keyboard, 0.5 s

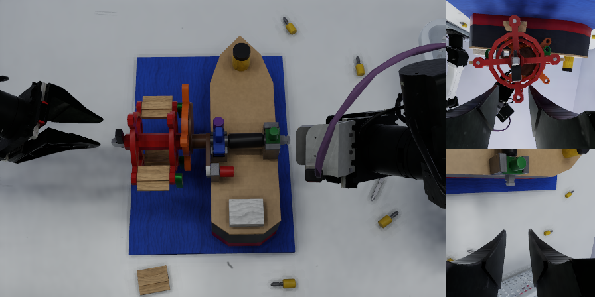R 158 699 293, -61 69 38, -2 -50 87, 28. L -178 721 309, 73 69 -6, 1 8 100, 34. Camera 860, 1 93 37, 100 -1 0

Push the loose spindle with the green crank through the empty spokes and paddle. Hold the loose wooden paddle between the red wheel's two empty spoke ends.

R> d30 f14 w10 k12 e13 l8 L> d6 r3 s18 i14 e13 j1 z22
